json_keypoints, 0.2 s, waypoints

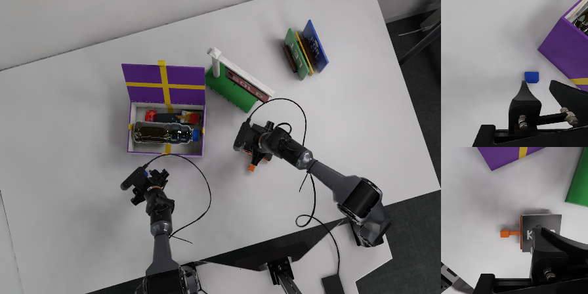R 344 -34 76, 13 16 -98, 78 -63 0, 9. L 334 333 43, 45 23 -87, 45 -89 0, 47. Camera 223 105 1470, 10 -2 -99, -27 -96 -1
{"right": {"points": [328.0, -53.5, 193.0, 332.2, -25.1, 75.6, 355.0, -43.5, 75.6]}, "left": {"points": [280.0, 306.0, 147.1, 348.8, 303.2, 43.2, 318.3, 363.1, 43.2]}}

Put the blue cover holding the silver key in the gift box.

{"right": {"points": [327.9, -53.4, 193.0, 335.6, -28.0, 75.6, 351.2, -40.5, 75.6]}, "left": {"points": [283.8, 308.7, 136.5, 352.7, 305.5, 32.6, 321.8, 366.0, 32.4]}}
